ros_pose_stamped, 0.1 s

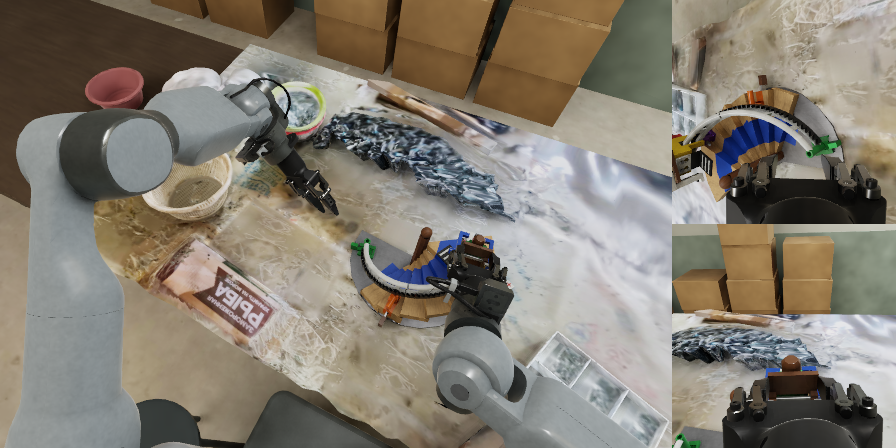R 574 -122 281, 87 9 -49, 9 -100 -1, 54. L 579 195 202, -2 -60 -80, 20 78 -59, 51. Camera 135 -39 949, 47 23 -85, 44 -90 0
right_pose: {position: {x: 0.5740, y: -0.1224, z: 0.2811}, orientation: {x: -0.862, y: -0.038, z: -0.505, w: 0.029}}
right_gripper: {position: 0.0538}
left_pose: {position: {x: 0.5791, y: 0.1955, z: 0.2015}, orientation: {x: 0.100, y: 0.943, z: -0.318, w: 0.023}}
left_gripper: {position: 0.0512}

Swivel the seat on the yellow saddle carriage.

right_pose: {position: {x: 0.5742, y: -0.1131, z: 0.2812}, orientation: {x: -0.863, y: -0.004, z: -0.506, w: 0.009}}
right_gripper: {position: 0.0131}
left_gripper: {position: 0.0521}
